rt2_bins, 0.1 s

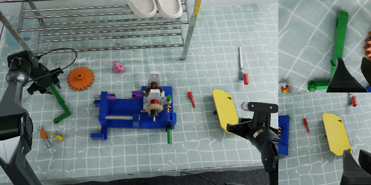R 204 -333 207, 59 -12 -79, -17 -99 3, 18. L 421 322 68, 4 -11 -99, 56 -82 11, 32. Camera -8 -1 899, 43 -1 -90, -5 -100 -1

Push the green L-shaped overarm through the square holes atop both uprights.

0 128 128 128 128 128 128 206 125 128 122 140 123 128 169
